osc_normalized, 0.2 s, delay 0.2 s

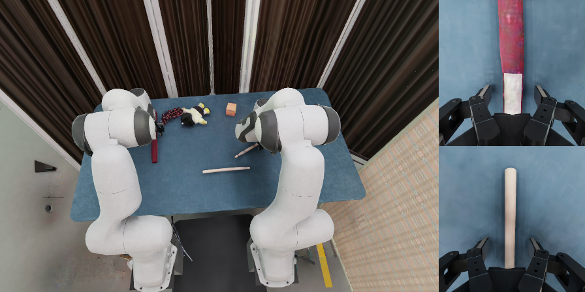R 513 -240 17, 0 -1 -100, -86 -52 1, 57. L 594 312 21, 0 0 -100, -6 100 0, 63. Camera -169 -24 1135, 52 -1 -86, -4 -100 -1

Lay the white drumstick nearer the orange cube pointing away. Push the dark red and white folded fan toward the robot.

[0.000, 0.000, 0.000, 0.000, 0.000, 0.000, -0.34, -0.004, 0.002, -0.001, 0.000, 0.000, 0.000, -0.48]
